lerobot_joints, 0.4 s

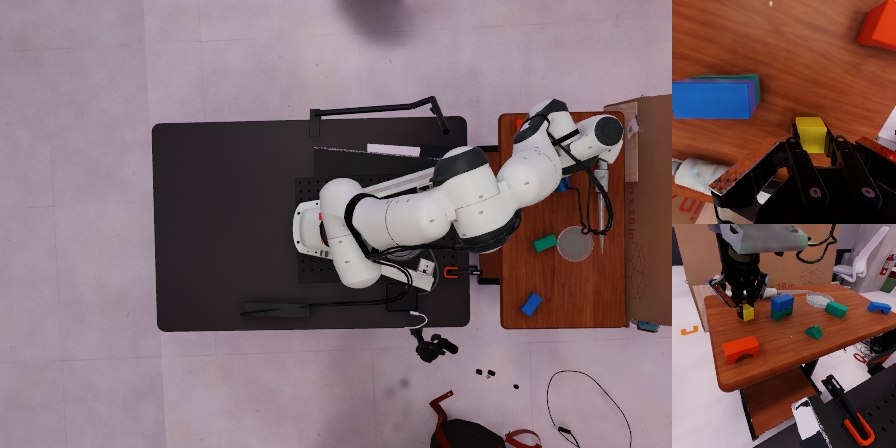R joints 16 37 7 -108 -9 145 7, 582 239 21, 0 0 -100, -35 94 0, 29. Camera 9 69 2018, -3 -3 -100, 100 2 -3
{"j1.pos": 15.7, "j2.pos": 37.0, "j3.pos": 6.9, "j4.pos": -107.6, "j5.pos": -8.6, "j6.pos": 145.3, "j7.pos": 7.5, "grip.pos": 33}

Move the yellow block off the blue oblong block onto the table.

{"j1.pos": 16.1, "j2.pos": 37.8, "j3.pos": 6.7, "j4.pos": -106.7, "j5.pos": -8.8, "j6.pos": 145.4, "j7.pos": 7.9, "grip.pos": 0}
